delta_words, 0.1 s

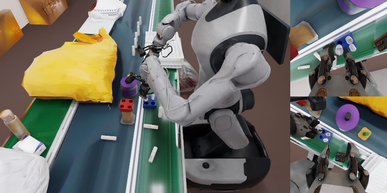R 13 708 924, -42 87 -25, -42 6 90, 53. L -4 814 787, -13 98 12, 52 -4 86, 25. Camera 919, 0 73 69, 100 0 0

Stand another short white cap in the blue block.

R right 17 down 33 away 27 tipaway 3 cw 12 tipright 7 open 1 L right 2 down 19 away 2 tipnear 3 cw 1 close 25
